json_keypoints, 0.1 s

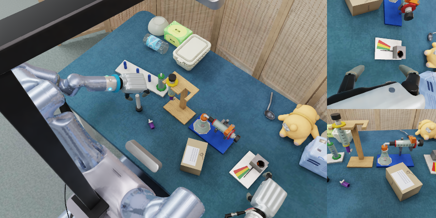R 329 -336 168, 35 37 -86, 93 -3 36, 73, tips 4 55 133, 5 146 141, -7 87 84, -25 86 81, -44 91 80. L 337 253 101, 0 1 -100, 87 -49 0, 42, tips -1 62 137, 1 126 145, 11 83 87, 29 84 82, 48 90 80. Camera -112 -302 1196, 38 34 -86, 67 -74 0
{"right": {"points": [287.7, -380.0, 271.3, 286.1, -334.6, 150.9, 372.9, -337.8, 184.5], "thumb": [3.8, 55.3, 133.1], "index": [5.2, 146.2, 140.7], "middle": [-6.9, 86.9, 83.8], "ring": [-25.1, 86.3, 80.6], "little": [-44.3, 91.0, 80.2]}, "left": {"points": [336.8, 252.4, 220.7, 364.1, 237.7, 100.6, 310.1, 268.3, 100.7], "thumb": [-0.7, 62.1, 136.9], "index": [0.7, 126.4, 145.0], "middle": [11.1, 82.6, 86.8], "ring": [29.0, 83.6, 82.3], "little": [47.7, 89.6, 79.8]}}

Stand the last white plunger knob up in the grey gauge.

{"right": {"points": [286.7, -381.5, 271.2, 282.7, -336.4, 149.2, 375.9, -340.2, 186.0], "thumb": [3.7, 55.8, 133.1], "index": [5.2, 145.6, 140.8], "ring": [-25.1, 86.3, 80.8]}, "left": {"points": [336.9, 252.4, 220.7, 364.1, 237.6, 100.7, 310.2, 268.2, 100.7], "thumb": [-0.7, 62.8, 136.8], "index": [0.8, 125.7, 144.8], "ring": [28.9, 83.6, 82.2], "little": [47.7, 89.6, 79.9]}}
